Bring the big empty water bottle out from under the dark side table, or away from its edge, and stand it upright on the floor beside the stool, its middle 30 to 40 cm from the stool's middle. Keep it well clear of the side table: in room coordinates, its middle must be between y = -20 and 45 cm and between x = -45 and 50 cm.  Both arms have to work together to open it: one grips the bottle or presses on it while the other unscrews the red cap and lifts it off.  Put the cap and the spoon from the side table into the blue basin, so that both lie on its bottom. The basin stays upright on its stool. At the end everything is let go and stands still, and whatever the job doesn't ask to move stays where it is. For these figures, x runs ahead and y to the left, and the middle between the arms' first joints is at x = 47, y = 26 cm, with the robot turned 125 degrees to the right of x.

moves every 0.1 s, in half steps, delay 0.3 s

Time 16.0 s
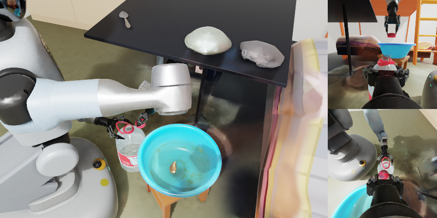C547 R475727438462590519542498591047e506599355 L461763454593514466465500406103e336684455

R601498411500538500490
R603498410500538500490
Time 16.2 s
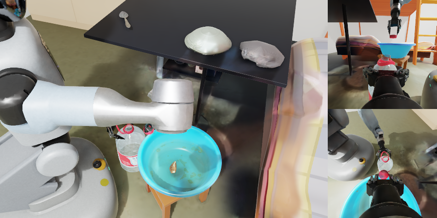C547 R487727426465590525557499582047e506599339 L461763454593515466465501406103e336684455

R605502409499538498490
R603508410499538498490 Le504504488
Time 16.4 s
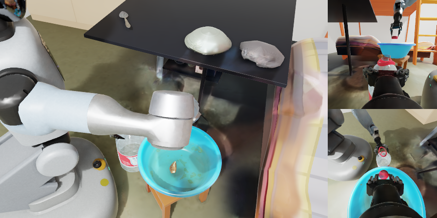C547 R497727417469590530567499574047e504599328 L461763454593515466465501406103e336684455

R595534417500536500490e480528448 L487498505e496500489
R590562421500532500490e488542468 L474496512
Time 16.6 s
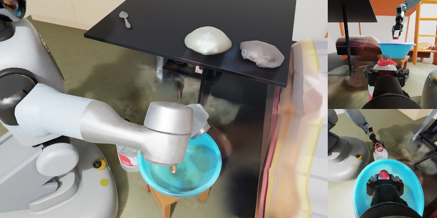C547 R507727408473590534577499564047e502599320 L461763453593515466465501406103e336684454

R562600443500524500490 L454496519
R544620462499516498490 L441494524
